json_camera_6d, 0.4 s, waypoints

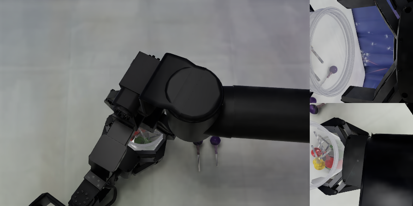R -25 37 782, 0 28 96, -87 -47 13, 106. L -16 43 831, 58 -71 40, 81 56 -17, 98. Camera 862, 0 -29 -96
{"right": {"position": [-0.025, 0.037, 0.782], "rotation": [-0.487, 0.837, -0.250, -0.873, -0.468, 0.135], "gripper": 0.106}, "left": {"position": [-0.016, 0.043, 0.831], "rotation": [0.103, -0.420, -0.902, 0.808, 0.564, -0.170], "gripper": 0.098}}

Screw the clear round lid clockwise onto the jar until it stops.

{"right": {"position": [-0.023, 0.041, 0.791], "rotation": [-0.487, 0.837, -0.251, -0.873, -0.468, 0.136], "gripper": 0.107}, "left": {"position": [-0.016, 0.043, 0.831], "rotation": [0.100, -0.418, -0.903, 0.806, 0.566, -0.173], "gripper": 0.080}}
